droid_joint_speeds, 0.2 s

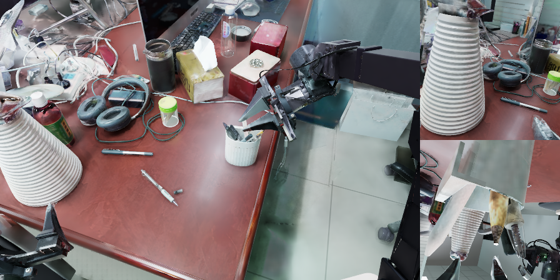R joints 2 112 87 -57 -58 89, 383 -142 149, 4 85 -52, -98 -6 -17, 24. L joints -2 4 1 3 1 -5, 243 286 168, 100 -4 -2, -4 -99 11, 88. Camera -32 36 606, 64 -15 -76, -23 -97 0

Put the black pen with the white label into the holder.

[-0.06, 0.01, 0.24, -0.35, 0.01, -0.12, 0.73, 0.00, 0.00, 0.00, 0.00, 0.00, 0.00, 0.00]
